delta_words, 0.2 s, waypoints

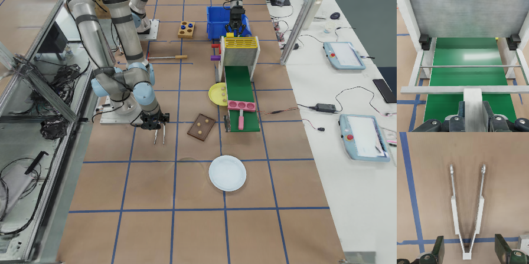R -212 906 574, 0 99 17, -100 0 1, 62. L 230 863 1186, -1 70 -71, -100 0 1, 24. Camera 998, 0 87 50, 100 1 0

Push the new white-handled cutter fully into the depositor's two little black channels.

R right 0 open 1 L down 1 near 5 tipaway 0 close 24
